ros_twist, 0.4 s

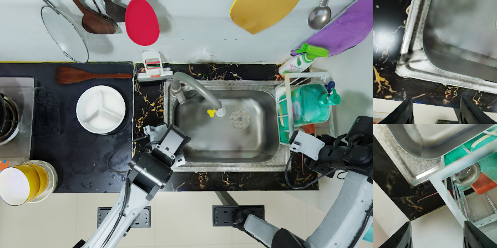R 262 -399 239, 2 -10 -100, 90 -43 6, 45. L 261 33 194, 8 -15 -99, 32 -93 16, 42. Camera 301 0 873, 8 -2 -100, -1 -100 2

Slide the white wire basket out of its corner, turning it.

right_twist: {linear: {x: 0.016, y: -0.064, z: -0.026}, angular: {x: -0.16, y: 0.01, z: 0.30}}
right_gripper: {position: 0.039}
left_twist: {linear: {x: -0.058, y: -0.063, z: 0.043}, angular: {x: -0.18, y: -0.01, z: 0.11}}
left_gripper: {position: 0.042}
